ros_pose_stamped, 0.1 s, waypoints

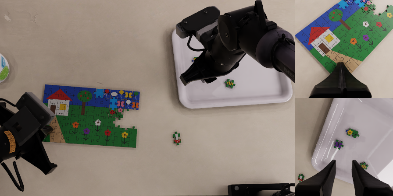R 280 -194 61, 0 0 -100, 53 -85 0, 28. L 150 136 15, 33 -41 -85, -74 -67 3, 0. Camera -6 4 836, 28 -9 -96, 2 -100 9
right_pose: {position: {x: 0.2804, y: -0.1941, z: 0.0606}, orientation: {x: 0.961, y: 0.276, z: -0.002, w: 0.001}}
right_gripper: {position: 0.0275}
left_pose: {position: {x: 0.1502, y: 0.1362, z: 0.0152}, orientation: {x: 0.882, y: -0.384, z: 0.244, w: 0.125}}
left_gripper: {position: 0.0000}

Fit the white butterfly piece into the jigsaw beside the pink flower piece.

right_pose: {position: {x: 0.3026, y: -0.2463, z: 0.0582}, orientation: {x: 0.935, y: 0.354, z: -0.001, w: 0.002}}
right_gripper: {position: 0.0278}
left_pose: {position: {x: 0.1460, y: 0.1413, z: 0.0114}, orientation: {x: 0.884, y: -0.388, z: 0.233, w: 0.118}}
